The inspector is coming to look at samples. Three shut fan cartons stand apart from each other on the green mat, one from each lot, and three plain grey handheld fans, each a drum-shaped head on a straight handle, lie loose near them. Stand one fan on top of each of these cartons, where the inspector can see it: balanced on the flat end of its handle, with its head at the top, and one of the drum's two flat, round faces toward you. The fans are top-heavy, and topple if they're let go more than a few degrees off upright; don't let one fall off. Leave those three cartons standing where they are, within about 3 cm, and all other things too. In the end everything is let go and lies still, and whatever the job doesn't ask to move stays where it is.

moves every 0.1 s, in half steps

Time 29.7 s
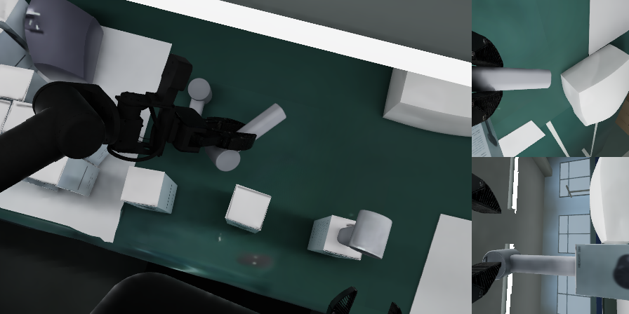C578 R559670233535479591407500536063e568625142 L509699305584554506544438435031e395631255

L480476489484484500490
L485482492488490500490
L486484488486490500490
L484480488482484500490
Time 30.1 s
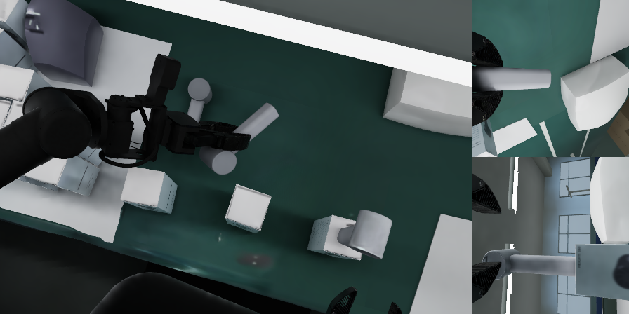C578 R559670233535479591407500536063e568625142 L506696303583555508550432447031e392630252

L482478486482484500490
L482478484480484501490
L484478484478482501490
L488482486480484501490
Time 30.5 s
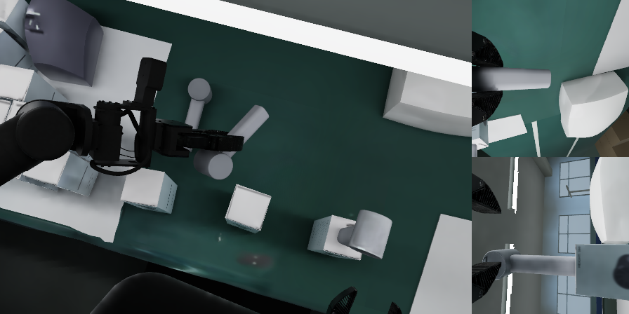C578 R559670233535479591407500536063e568625142 L503692300581557510557426465031e388627249

L490480485480484501490
L488476486476482501490e479480493
L490480487482486500490e481482496
L492484485482486500490
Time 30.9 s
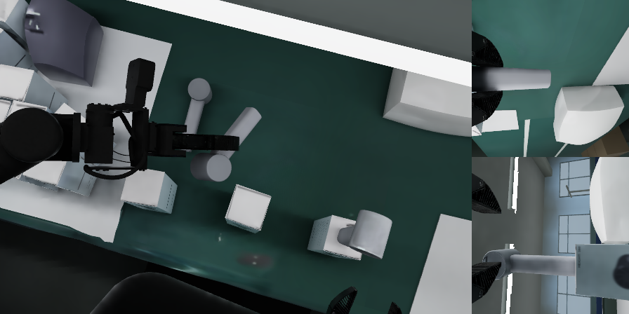C578 R559670233535479591407500536063e568625142 L501689298580559511560422483030e385625247

L495482478474482502490
L496482486482488500490
L498480484482488500490
L498480482474482502490
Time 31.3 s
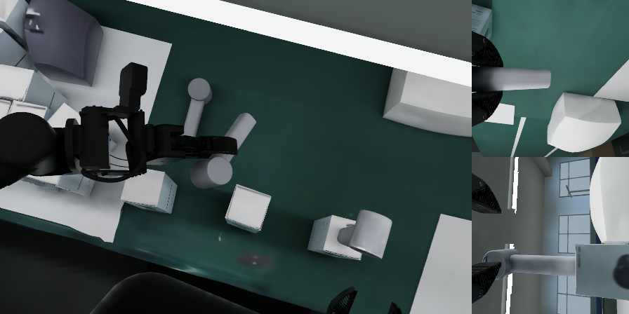C578 R559670233535479591407500536063e568625142 L500686294578562510562422503030e383624245

L500482484480488501490
L502484484482488500490
L502480482476484501490
L503482479480488501490
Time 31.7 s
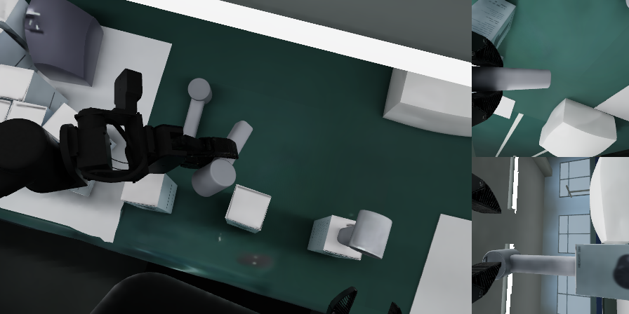C578 R559670233535479591407500536063e568625142 L500683291576565508562425521030e382623243

L506480483480490501490
L507480479476486501490
L508480483480488501490
L509480479480488501490
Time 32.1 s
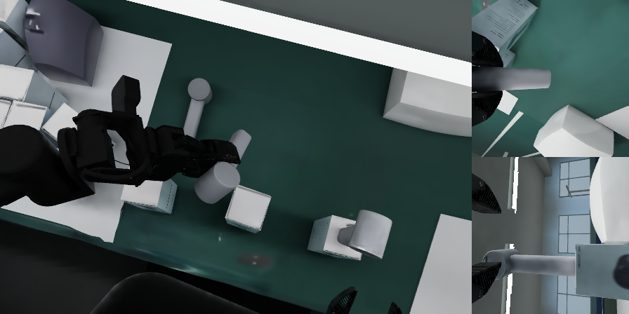C578 R559670233535479591407500536063e568625142 L501680287574567504561430538030e382624241

L509478481476486501490
L511480478480488499490
L511480480480488499490
L513480476476488499490
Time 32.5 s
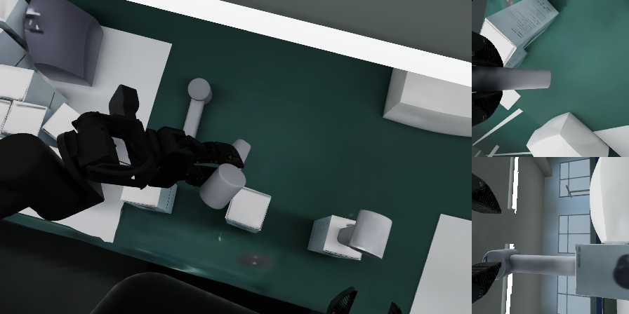C578 R559670233535479591407500536063e568625142 L502677283573568500557439555030e383626238

L513480480478488499490
L513482480478488501490
L515480478476486501490
L515480478480488499490
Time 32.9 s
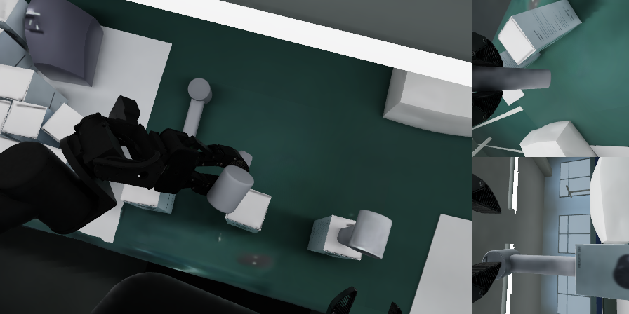C578 R559670233535479591407500536063e568625142 L504674280573569496552450569030e386629236

L513484478480490499490
L511486478478490501490
L513484480480490501490
L512486486488494500490
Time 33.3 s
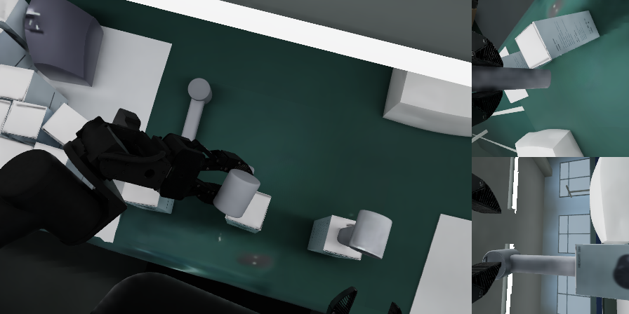C578 R559670233535479591407500536063e568625142 L506672276572569492547461579030e389632234

L510490486488494500490
L510492486484492500490
L512490484484490500490
L510490486486492500490
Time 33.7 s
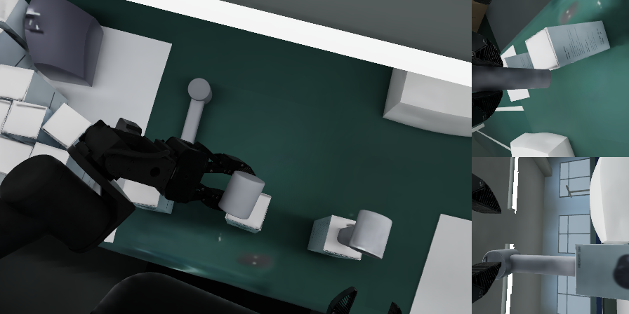C578 R559670233535479591407500536063e568625142 L508672274572568489542470586030e392635233

L509492489490496499490e520518483
L507494491490496499490e522520483
L505496493488492500490
L505496491486492502490
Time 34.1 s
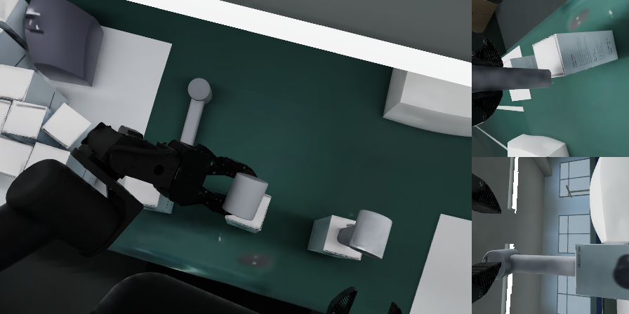C578 R559670233535479591407500536063e568625142 L509671272572568487538477589030e395638231

L507496489486492502490
L509494491488494500490
L507498491488492500490
L505500491486492502490
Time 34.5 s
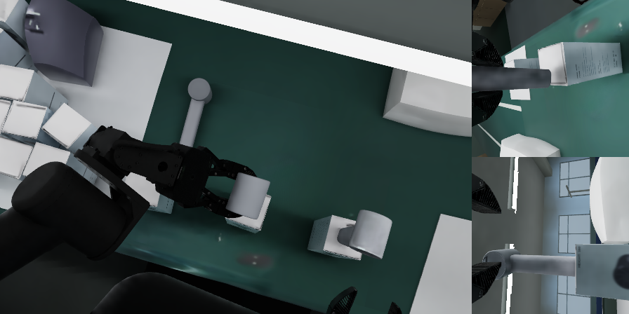C578 R559670233535479591407500536063e568625142 L509672271572568484532488594030e399640230

L505502489486492502490
L507502491488492502490
L505502491488494502490
L503504494488494502490
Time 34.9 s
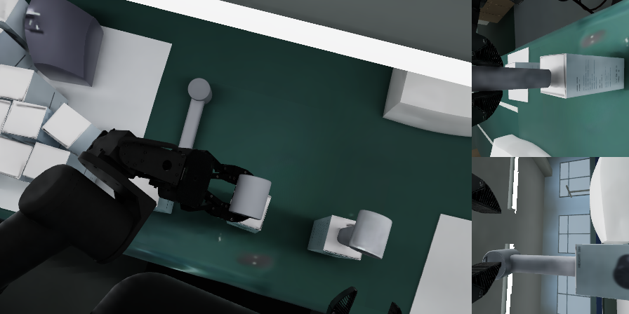C578 R559670233535479591407500536063e568625142 L510673269572567482528496596030e401642229

L502504498490494501490
L502502498
hold
hold
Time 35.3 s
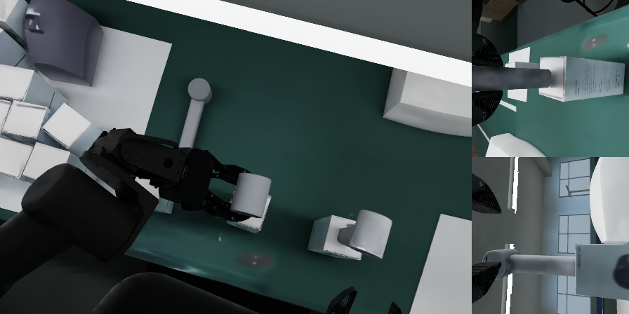C578 R559670233535479591407500536063e568625142 L510673269572567481525500597030e402643229

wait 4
L500504498
L500508498
L500510498
L498510498
L498510498
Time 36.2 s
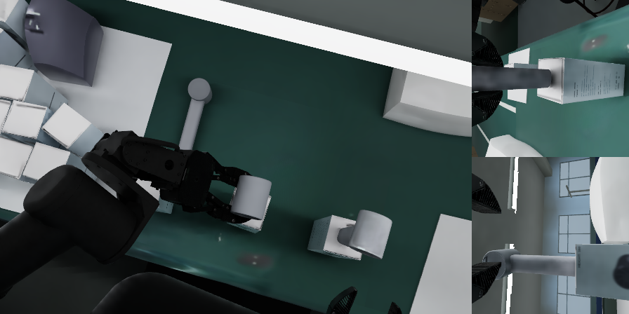C578 R559670233535479591407500536063e568625142 L510675269572567481526500597030e402643228

L498510500
L498510502
L498508502
L498508500
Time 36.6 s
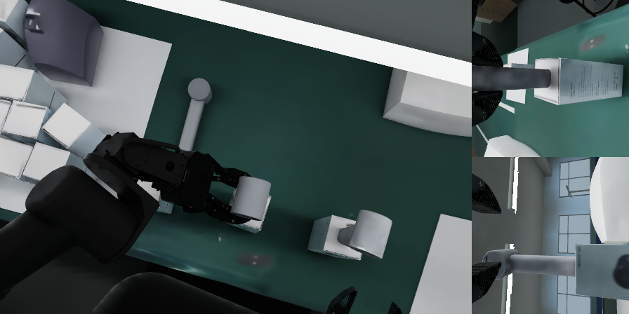C578 R559670233535479591407500536063e568625142 L510676268572567481526500597030e402643228

L498506500
L496504501
L496502503
hold
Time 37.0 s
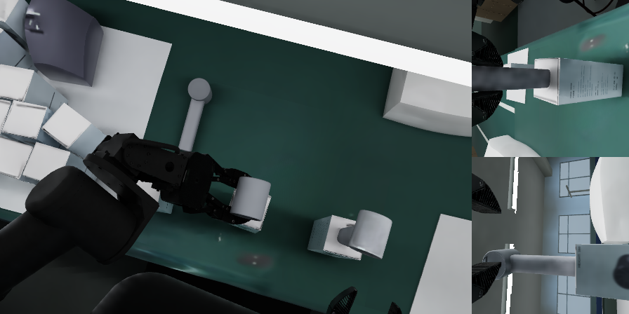C578 R559670233535479591407500536063e568625142 L510677268572567481526500597030e402643227

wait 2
L498502500500500500521
L498502500500500500521
L498502500500500500519
L500500500500500500508
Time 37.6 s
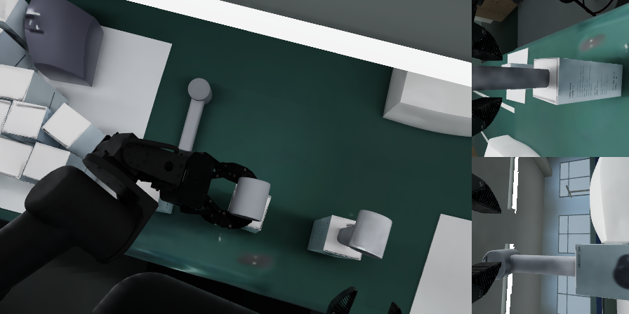C578 R559670233535479591407500536063e568625142 L510677268572567481526500597049e402642227

hold
hold
hold
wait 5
L492492503500500500513
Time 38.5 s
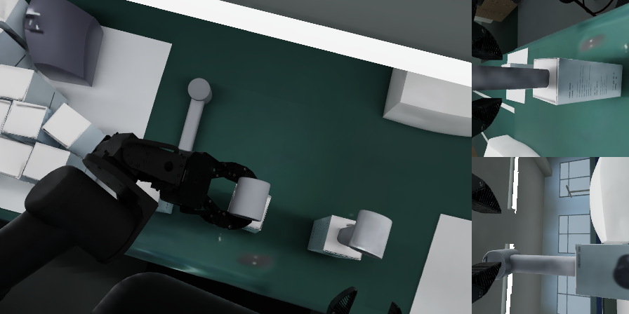C578 R559670233535479591407500536063e568625142 L510677268572567481525500597050e402642227

L482484504500500500513
L477480507502500500510
L476480505
L478480505
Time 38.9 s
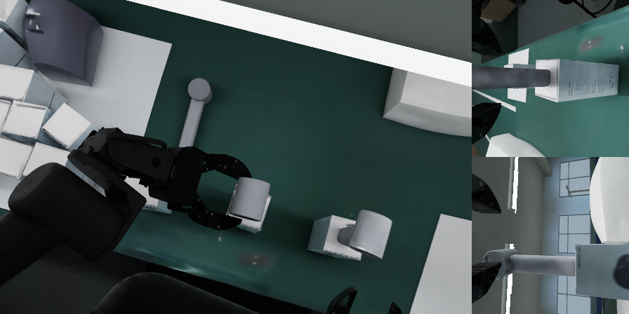C578 R559670233535479591407500536063e568625142 L506673270572567481526500597062e399641227

L477480507502500502500
L477480507502502502500
L477480507504502501500
L477480507
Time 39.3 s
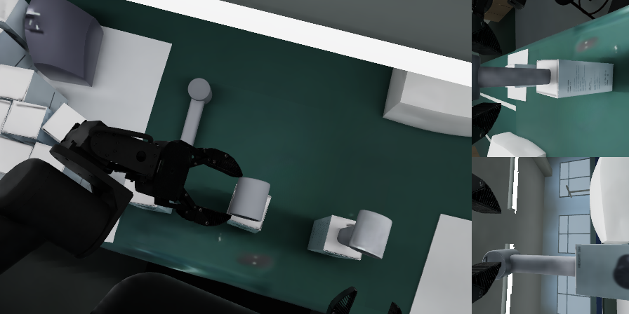C578 R559670233535479591407500536063e568625142 L501669271571568482526498596062e396639227

L476480505504502499500e493494491
L484486504
L487494512510506503500
L484494518519512505500
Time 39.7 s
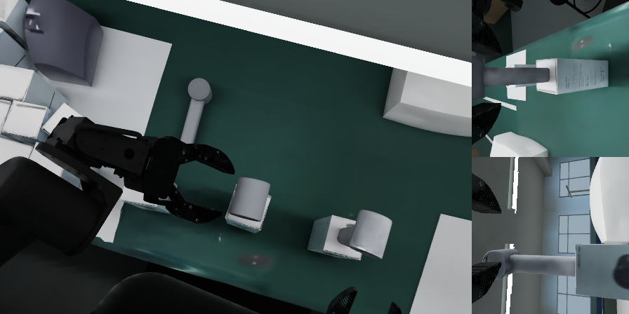C578 R559670233535479591407500536063e568625142 L498667273570570483530493595062e394637227

L481494523523514507500
L485500524521514505500
L489506526521514505500
L488512530519512507500
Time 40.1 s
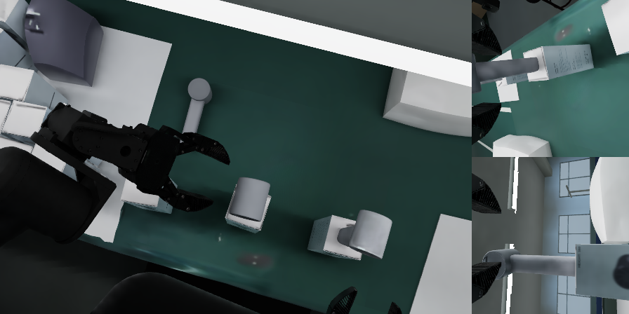C578 R559670233535479591407500536063e568625142 L495667277565575487539481590062e391634231

L491510521513510504500
L495512521513510504500
L495516523513512506500e486482532
L495518525515512506500e485480538
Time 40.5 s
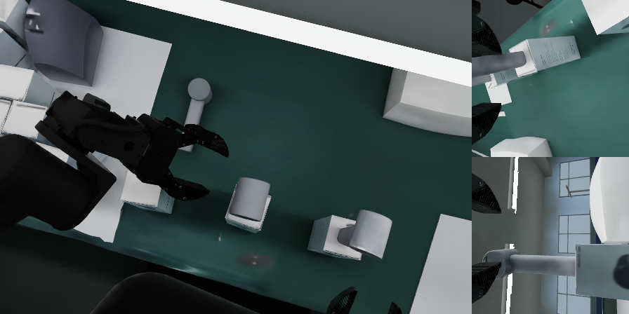C578 R559670233535479591407500536063e568625142 L494670282562578490547474584062e389632236

L494518527515512506500
L496512517509508505500
L496512517509508505500
L496516519511512505500
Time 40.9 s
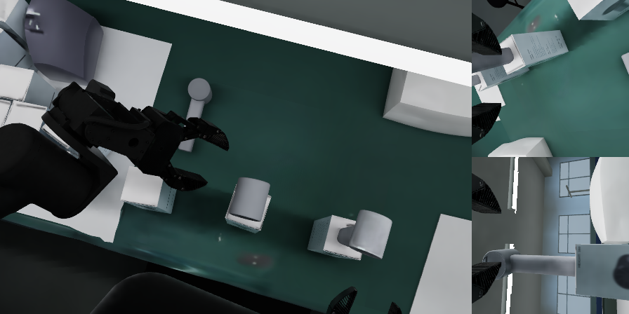C578 R559670233535479591407500536063e568625142 L493673286559581492553469579062e388630241

L495520525511512507500
L495520525511512507500e496486533
L497516521509510505500e494484531
L495518521509510507500
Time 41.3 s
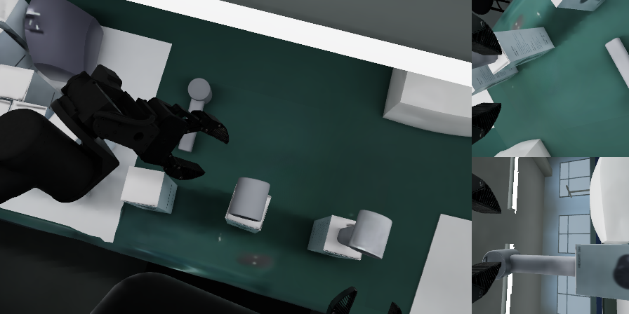C578 R559670233535479591407500536063e568625142 L493676290555583494560466572062e387628246

L495520521511512507500
L495520523511512507500
L493520523509512507500
L495518523509512507500e502490526
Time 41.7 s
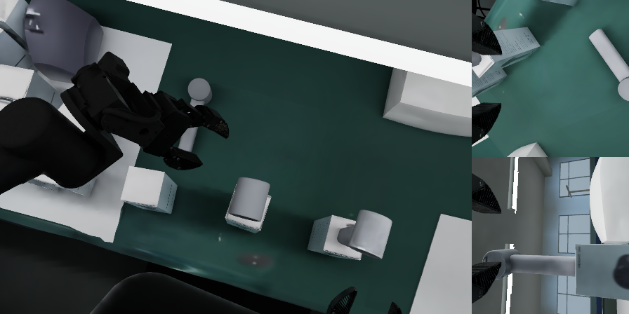C578 R559670233535479591407500536063e568625142 L492679294551586495567464565062e388627249

L495520523509512507500e502488526
L493520523509512507500
L493520523509512507500
L493520523509512507500
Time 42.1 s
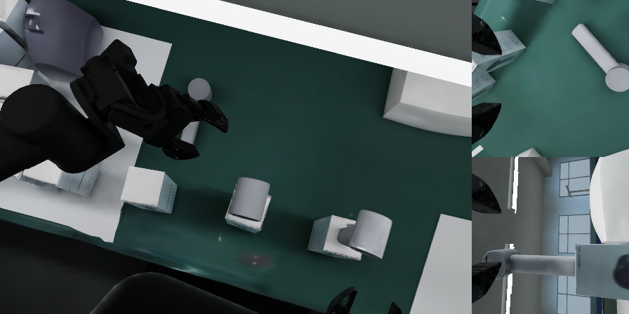C578 R559670233535479591407500536063e568625142 L491684299546589497575463555062e389626254

L495520521509512507500
L498512512505506503500
L496512513505508503500
L494518517507510505500e503490520
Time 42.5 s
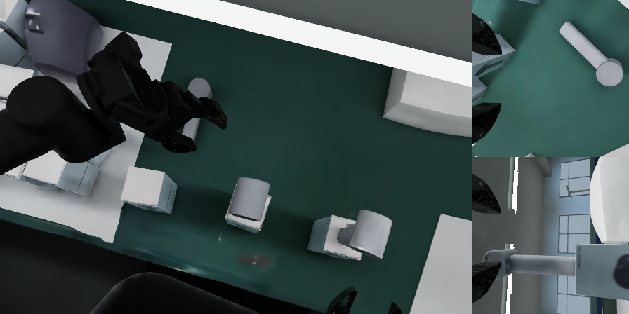C578 R559670233535479591407500536063e568625142 L490687302543590498579463549062e390626257

L493520523509512507500e505490524
L491520521509512507500
L491520523509512507500
L496514513505508503500
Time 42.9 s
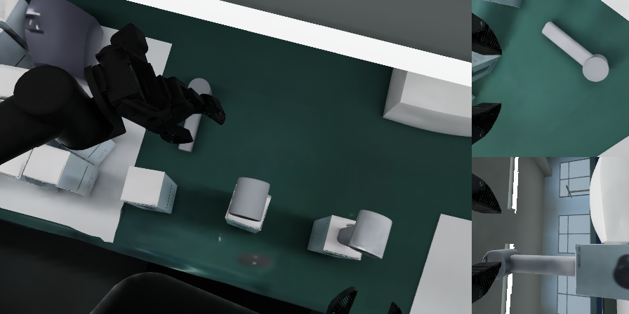C578 R559670233535479591407500536063e568625142 L488691306539592500584464540062e392625260

L498512512505508503500
L494516517505510507500
L493520521507512507500
L493520521507512507500
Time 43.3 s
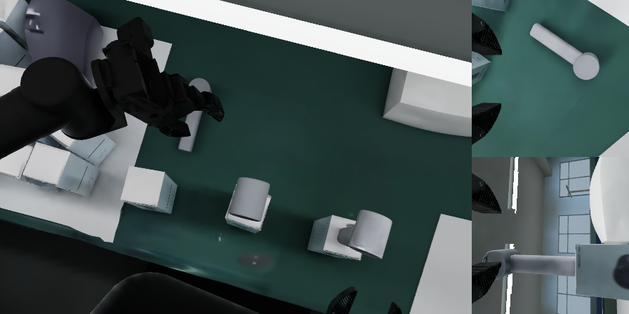C578 R559670233535479591407500536063e568625142 L486694310535594501588466532062e393625263

L493520521507512507500
L498512512505508503500
L496514513505508505500
L494518515505512507500
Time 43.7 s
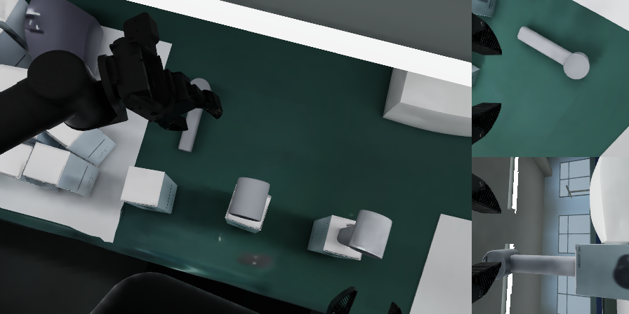C578 R559670233535479591407500536063e568625142 L485697313531595503592469525062e395625265

L493520519505514507500e511492523
L491520521507512507500e511492523
L489520522507512509500
L489522520505514509500
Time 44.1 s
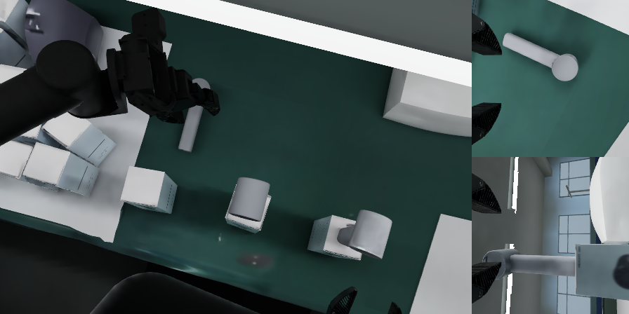C578 R559670233535479591407500536063e568625142 L483701317526596505595474515062e398624269

L493520519505514509500
L493520521505514509500
L493520519505514507500
L492520517505512507500
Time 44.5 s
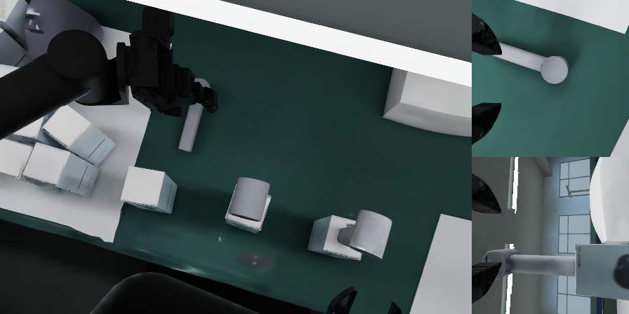C578 R559670233535479591407500536063e568625142 L481705321521598506597478506062e401624272

L492520515505512509500
L496518515505512507500
L496516515505512507500
L494516513503510508500
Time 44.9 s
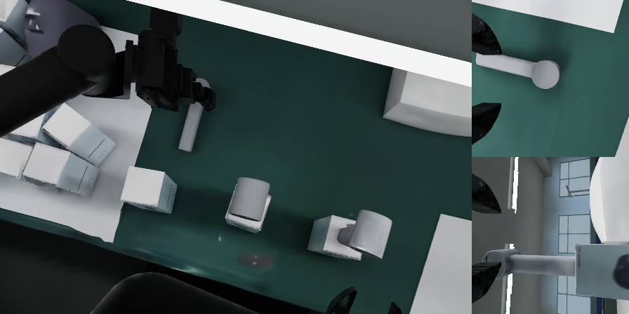C578 R559670233535479591407500536063e568625142 L479709324515598508599485496062e404624275

L497514508503510506500
L497514508503508506500
L499510506503506504500
L499508506503506504500
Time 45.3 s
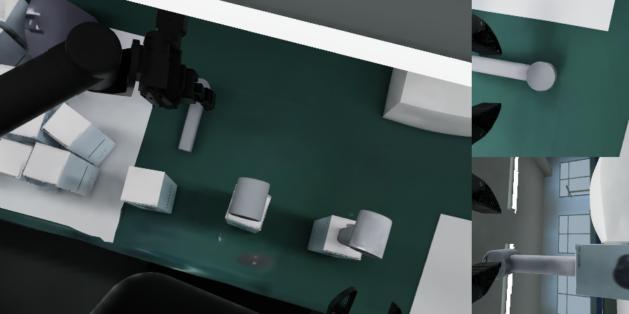C578 R559670233535479591407500536063e568625142 L479711325513599509599488491062e406624276

L497510506501508506500
L501510504501508506500
L501508506503506504500
L499508504503506504500
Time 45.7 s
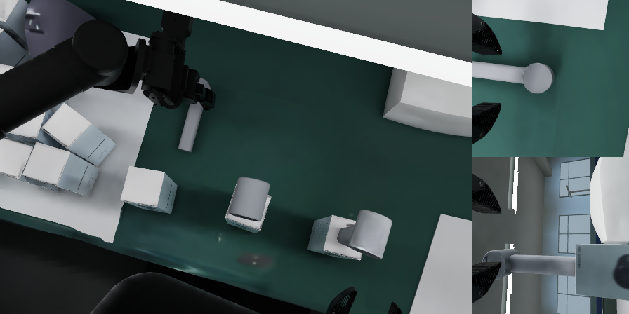C578 R559670233535479591407500536063e568625142 L478713327509599511599492486062e409624278

L499508504501506504500
L501508504501506504500
L499508504503506504500
L498510502503506504500
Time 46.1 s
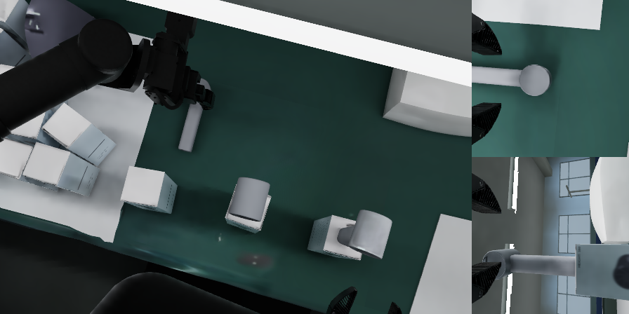C578 R559670233535479591407500536063e568625142 L477715328507599511598495483062e410624279

L500506502
L502506502501504504500
L500506502501506506500
L500508502501508506500
